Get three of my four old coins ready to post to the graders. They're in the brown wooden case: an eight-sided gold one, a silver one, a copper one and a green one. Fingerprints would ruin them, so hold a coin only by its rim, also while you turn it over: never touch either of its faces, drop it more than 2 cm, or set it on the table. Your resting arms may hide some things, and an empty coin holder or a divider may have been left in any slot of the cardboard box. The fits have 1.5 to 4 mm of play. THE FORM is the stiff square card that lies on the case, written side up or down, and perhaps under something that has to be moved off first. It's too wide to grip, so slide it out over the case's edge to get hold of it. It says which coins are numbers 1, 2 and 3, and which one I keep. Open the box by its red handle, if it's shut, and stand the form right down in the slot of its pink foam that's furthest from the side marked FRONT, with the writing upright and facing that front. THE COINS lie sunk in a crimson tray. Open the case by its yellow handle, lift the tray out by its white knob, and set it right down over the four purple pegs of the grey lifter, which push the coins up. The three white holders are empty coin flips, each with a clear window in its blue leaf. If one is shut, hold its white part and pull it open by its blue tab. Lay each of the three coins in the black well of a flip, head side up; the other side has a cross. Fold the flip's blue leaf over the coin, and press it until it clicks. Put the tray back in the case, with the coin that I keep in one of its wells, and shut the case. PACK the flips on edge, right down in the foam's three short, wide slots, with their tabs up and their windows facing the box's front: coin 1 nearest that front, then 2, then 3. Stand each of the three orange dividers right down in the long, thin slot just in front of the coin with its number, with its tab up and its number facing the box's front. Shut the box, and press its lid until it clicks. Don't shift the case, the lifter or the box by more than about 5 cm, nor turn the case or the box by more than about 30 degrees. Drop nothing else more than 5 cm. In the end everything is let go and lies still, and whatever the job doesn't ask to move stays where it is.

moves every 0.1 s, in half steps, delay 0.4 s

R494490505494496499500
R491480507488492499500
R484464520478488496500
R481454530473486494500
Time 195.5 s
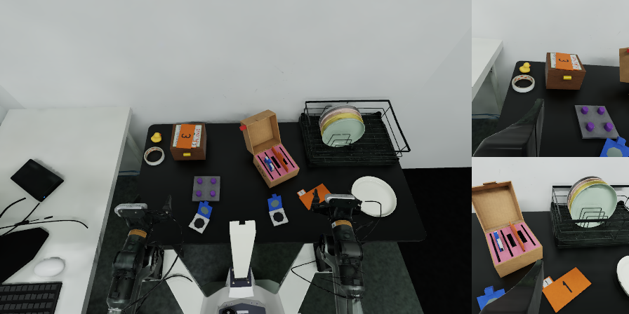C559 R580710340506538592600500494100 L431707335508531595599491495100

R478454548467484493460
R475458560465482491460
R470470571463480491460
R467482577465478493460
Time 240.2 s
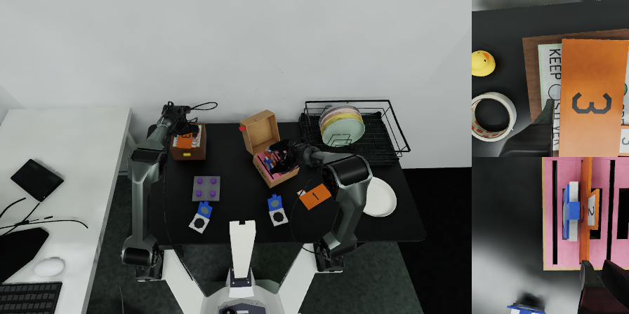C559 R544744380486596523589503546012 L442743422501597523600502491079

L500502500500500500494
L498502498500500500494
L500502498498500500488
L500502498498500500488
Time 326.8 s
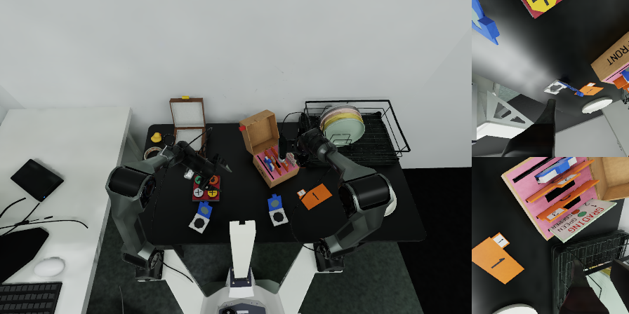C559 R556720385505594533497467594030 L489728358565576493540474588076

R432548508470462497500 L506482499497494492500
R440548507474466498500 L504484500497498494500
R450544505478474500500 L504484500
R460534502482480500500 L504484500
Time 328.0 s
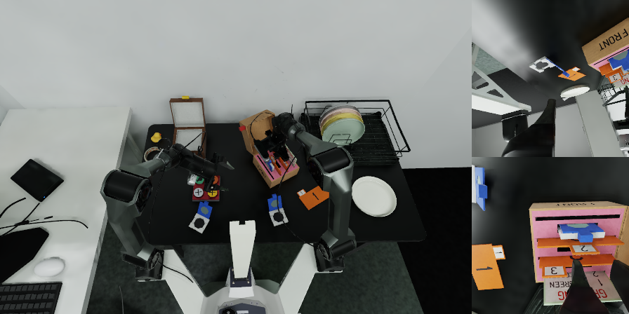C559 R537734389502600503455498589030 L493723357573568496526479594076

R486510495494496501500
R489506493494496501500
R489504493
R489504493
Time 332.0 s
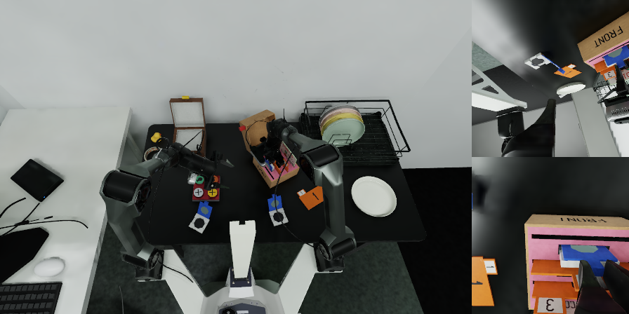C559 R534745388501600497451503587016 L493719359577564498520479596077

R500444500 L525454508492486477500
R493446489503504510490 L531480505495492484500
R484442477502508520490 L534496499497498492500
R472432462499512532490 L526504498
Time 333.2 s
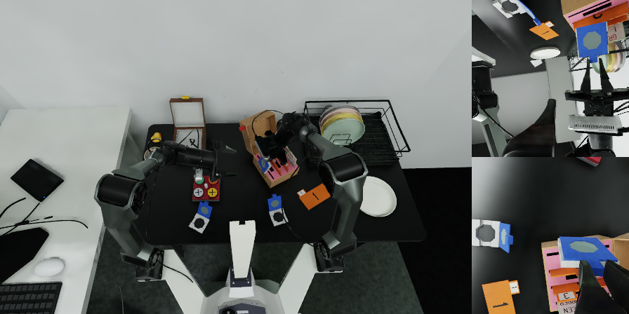C559 R527720377469595497468492594016 L499704363590543508499484599077

R473444468503510530490
R473444472503508528490
R476448474502508526490
R475450472502508526490
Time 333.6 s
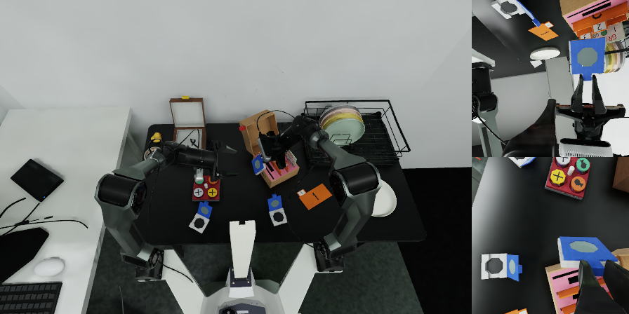C559 R523712371451587500479488597016 L499705364590544508499483599077

R478454476502506524490
R482464484503504516490
R485468487503502514490
R487470487503502512490
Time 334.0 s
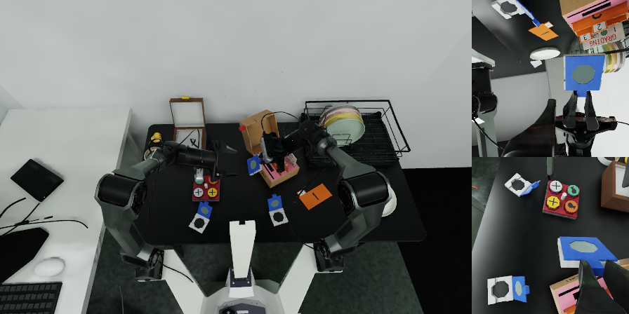C559 R519706367440580503487487598016 L499705364590544508499483599077

R487468485503502514490
R487468485503502514490
R487468487503502514490
R487470487503502512490
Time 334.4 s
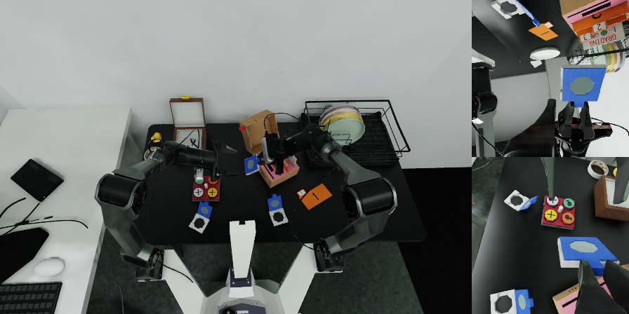C559 R518702365434575506492486599016 L499705364590544508499483599077

R489474491505500510490
R491478493505498506490
R493482495505498506490
R494482497504498504490
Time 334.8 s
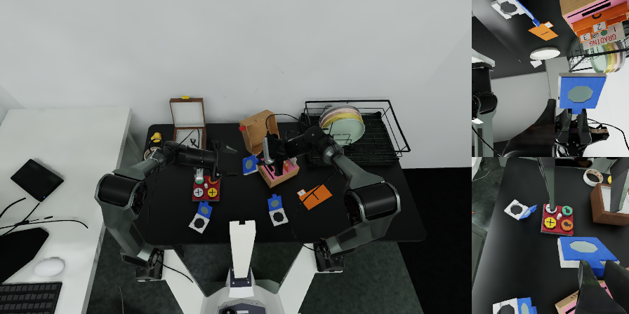C559 R517700363431572507496486599016 L499705364590544508499483599077

R494482497504498504490
R494482497
R494484497
R494490497
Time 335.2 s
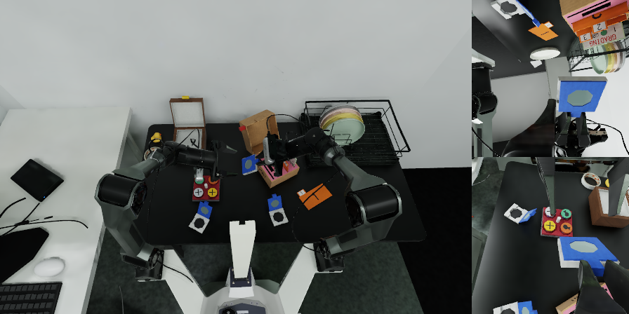C559 R516700363430571508497486599016 L499705364590544508499483599077

R496494496
R496496496
R496496498
hold
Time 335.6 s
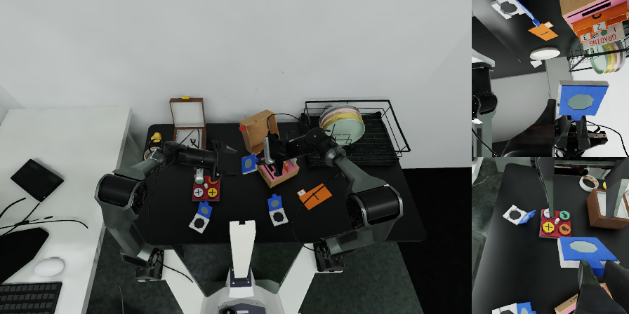C559 R516698363429570509497484599016 L499705364590544508499483599077

hold
hold
hold
hold
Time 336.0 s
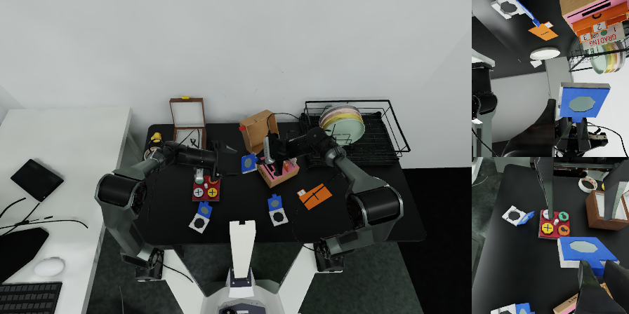C559 R516697363429569510497483599016 L499705364590544508499483599077

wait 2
L510502501
L520506500
L528510501
L528512503502500498500
L524510504
L518506504
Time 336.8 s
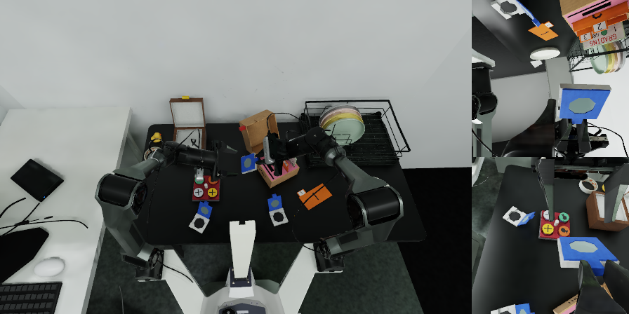C559 R516697363429569509496483599016 L500705364590544508500483599077

L514506503
L514506503
L516508503
L512504503
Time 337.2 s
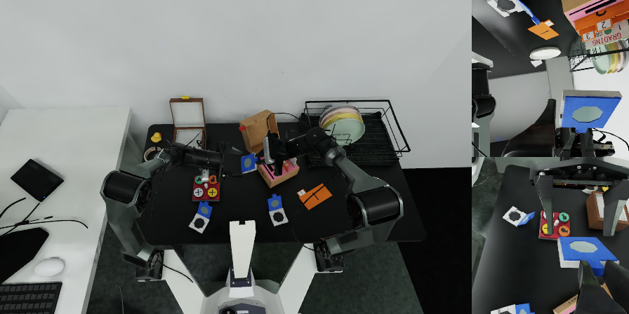C559 R516697363429569509496483599016 L505707364590543508500483599077

L508502503
L506502501
L504502502
hold
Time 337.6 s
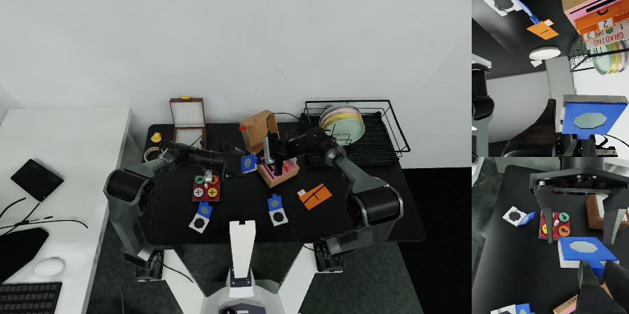C559 R516697363429569509496483599016 L507708364590543508500483598077

L502500500500500500460
L500500500500500500460
L500500500500500500460
L500500500500500500460
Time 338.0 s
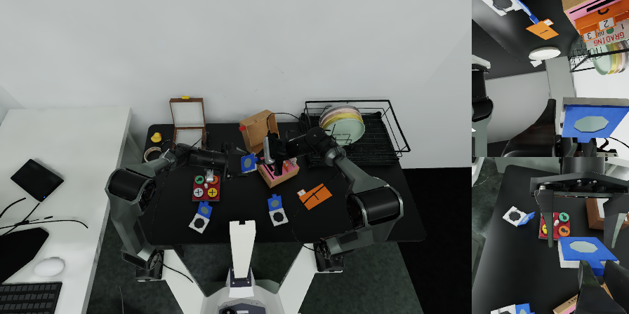C559 R516697363429569509496483599016 L508708364590543508500483598077

L500500500500500500460
L500500500500500500460
hold
hold
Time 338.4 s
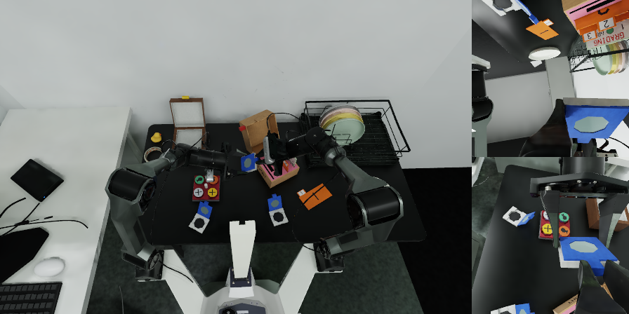C559 R516697363429569509496483599016 L508708364590543508500483598062

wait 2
R500500498500498498490 L500500500500500504490
R498500496499498494490 L500500498501500506490
R498500496499500492490 L500502498499498510490
R495500494499500490490 L500502498499498514490
R494498497501500490490 L500502498501498516490
R494494497501500490490 L498498500501498516490
R494494497501500490490 L498496500501498514490
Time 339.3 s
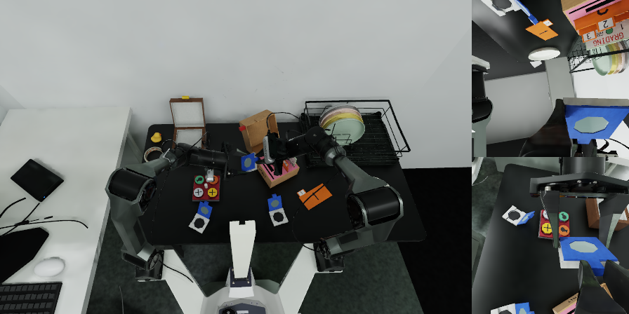C559 R516697363430571509496484599016 L508709365589544508499483599062

R494494497501502490490 L498496500501498514490
R496494496501502490490 L498496498503498514490
R496492496503500490490 L498496500503498514490
R496492496503500490490 L498494500503498514490
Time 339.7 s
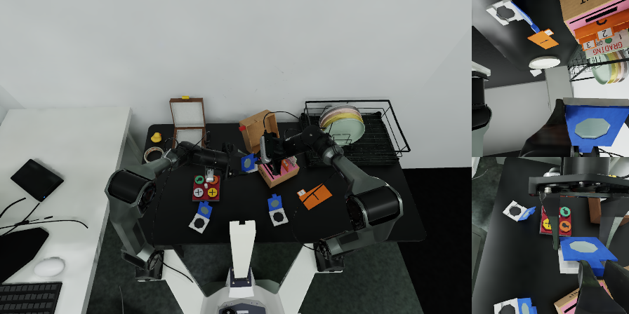C559 R515697363434575509496485599016 L508710365585552509499484599062

R496492496503502490490 L498494500503498516490
R496492496503502490490 L498494502503498514490
R496494496501502490490 L498494502503498512490
R496494498503500490490 L496494502505500506490
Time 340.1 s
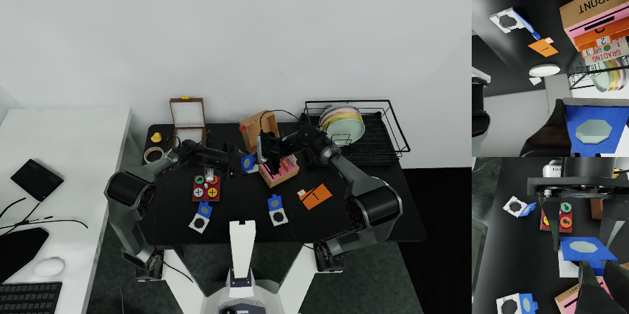C559 R514697363439579509496485599016 L508710364581558510499485599062

R496494498503500490490 L496492502
R496494498501500492490 L498494502
R496496498501500492490 L498494502
L496496502
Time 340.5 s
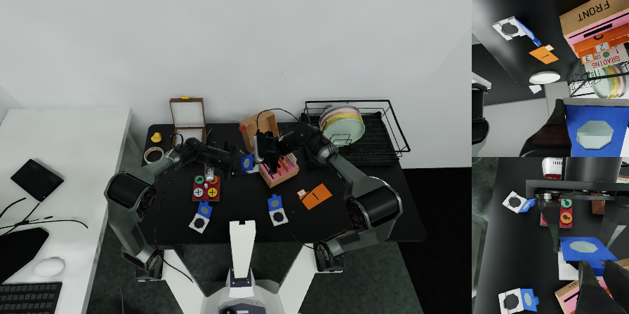C559 R513696362444582511497485599016 L508710364577563511499484599062

hold
hold
hold
hold
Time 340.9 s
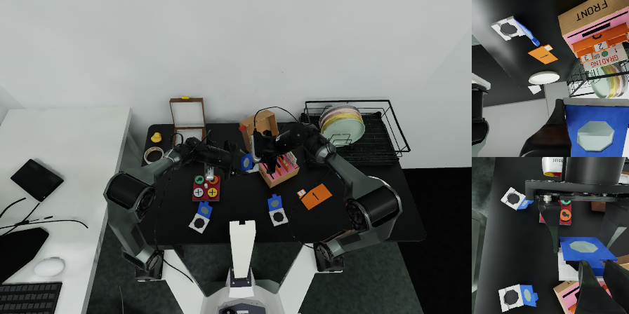C559 R513695362447584512497484599016 L508709365577563511499484599062

L498500500500500502517
L500500500500500502517
L500500500500500500514
R502500504
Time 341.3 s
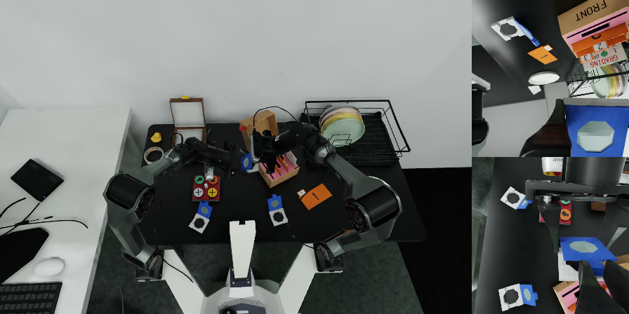C559 R513695362447584512497484599016 L508709365577563511499483599062

R503500506
R503498506
R500498504
hold
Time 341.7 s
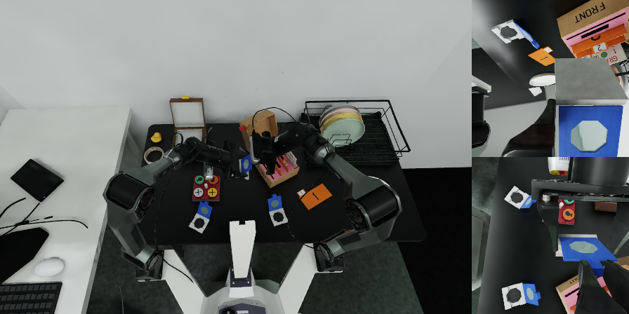C559 R512695361448585510495486599016 L508710365576564511500482598077

hold
hold
hold
hold
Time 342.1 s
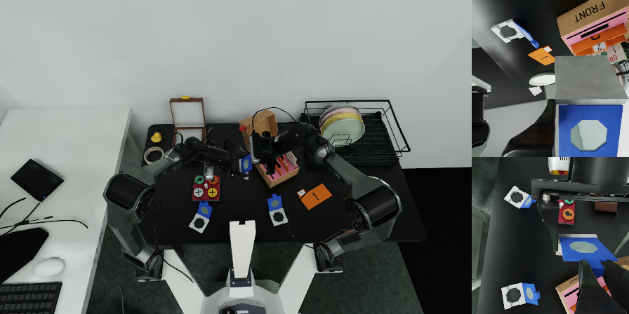C559 R513695361448585510495485599016 L508709365577563511500482598077

L486492497
L472482497
R502506500494510501490 L447480493503500506500
R502514496488518499490 L425484491503502512500
R503520494482526498490 L413500492506502518500
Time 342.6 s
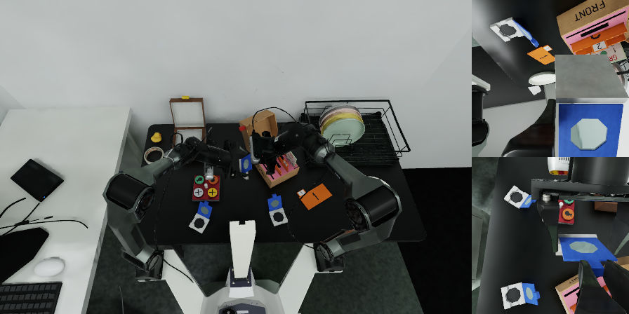C559 R513695361448585510495485599016 L508709365577563512499482598077

R505528489480530498490 L409514492508504523500
R505528489480528498490 L415522494508504523500
R505528489480530498490 L415526494508504525500
R503528490478530498490 L413528494510504525500
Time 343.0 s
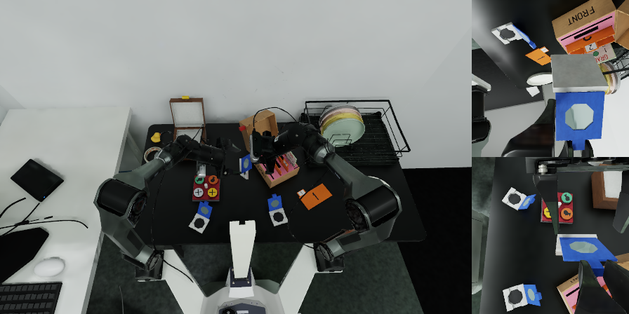C559 R513696362449585511503489599016 L498705365575565515499479598077

R503528490478530498490 L413528496510504525500
R505532488476534496490 L413526496510506525500
R507536485472538497490 L415526496510506525500
R507538485470542497490 L443520493506506518500
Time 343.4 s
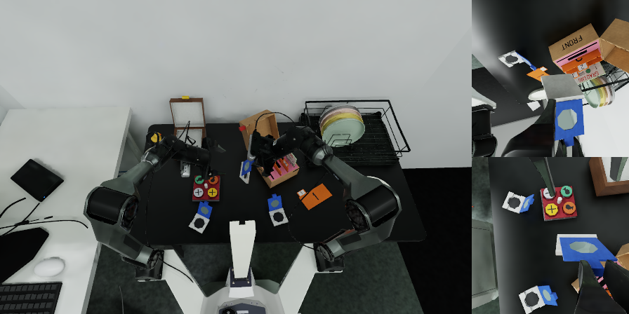C559 R513699361451587510519499598016 L484707365566573519502474597077

R507540485470542497490 L469514493503504510500
R505538484470542497490 L487508493501504506500
R505538484470542497490 L493506495
R505538484468544497490 L495506494
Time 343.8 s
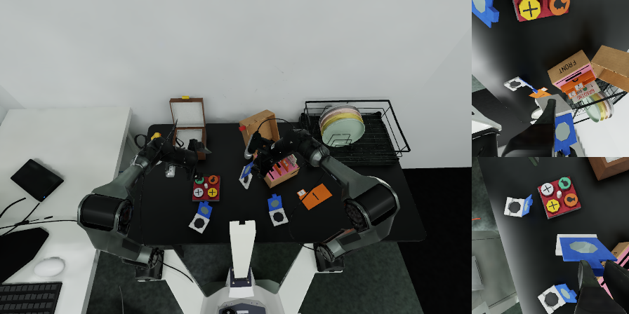C559 R513704360454588508538512592016 L472710366558579523506468595077

R507538485468544497490 L495506494
R507538483468544497490 L496504496
R505538484470544497490 L498504496
R505538484470544497490
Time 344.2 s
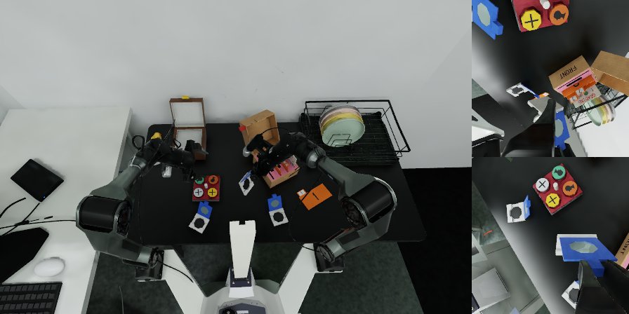C559 R514709358456590504559525577016 L471711365557579523507468595077

R505538484468544497490
R507538483468544497490
R505536484468544497490
R502536482468544497490
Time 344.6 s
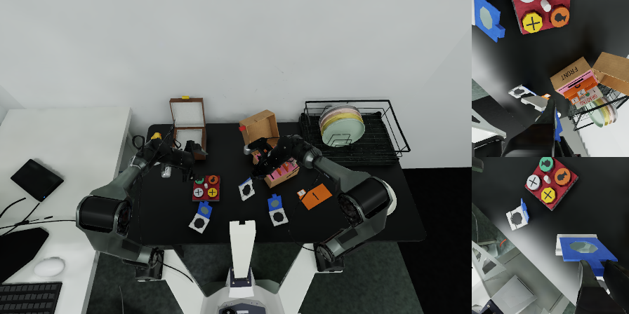C559 R515714356458591500576535555016 L470711365556580522508468594077

R502536482468544497490
R502536482468546499490
R504536482468546499490
R505536484468546499490
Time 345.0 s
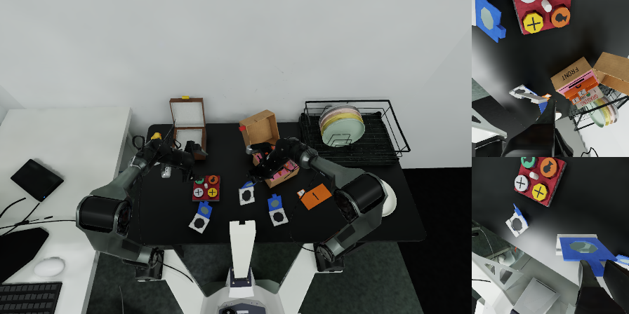C559 R515720355460591495587540530016 L470711365556580522508468594077

R507534483468546497490
R507534483468546497490
R507534483466546497490
R507536483466546499490
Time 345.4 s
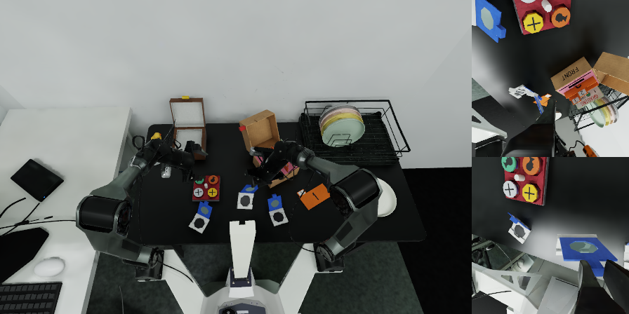C559 R516725353459591490591541502016 L470711365556580522508468594077

R507536483466546499490
R507536483468546497490
R507534483468546497490
R507534483468546497490
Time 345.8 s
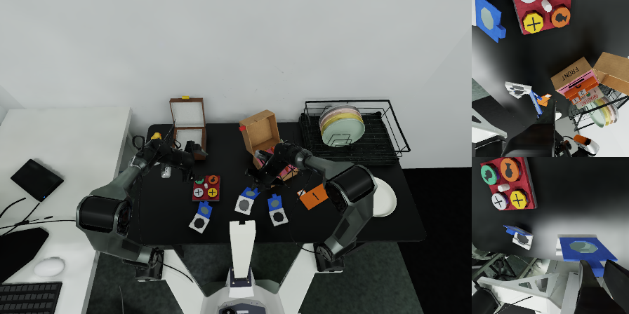C559 R516731351458589485589537473016 L470711365556580522508468594077

R507534483466548497490
R505534484466548497490
R504532482466546499490
R506532481466546499490
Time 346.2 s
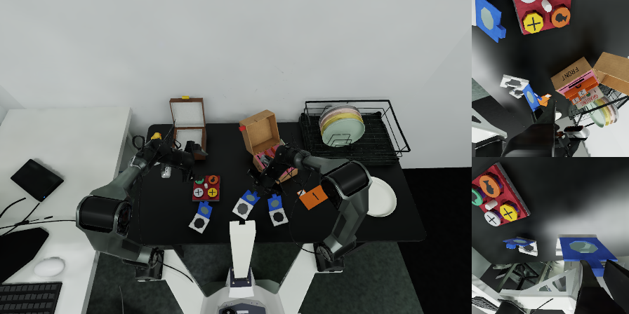C559 R517736349455588482580530447016 L470711365556580522508468594077

R506534481466546497490
R507534483470542497490
R505536484472540499490
R505536488480528500490
